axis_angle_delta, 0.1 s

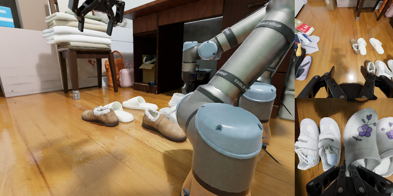R 338 -279 106, 2 -9 -100, -4 100 -9, 11. L 371 280 414, 47 0 -88, 0 -100 -1, 88. Camera -64 522 339, 66 -71 -26, -73 -68 0

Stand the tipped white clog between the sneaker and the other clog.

right position: -0.1 -0.1 -1.8; rotation: -0.22 0.95 0.22 0.1; gripper: 0.0
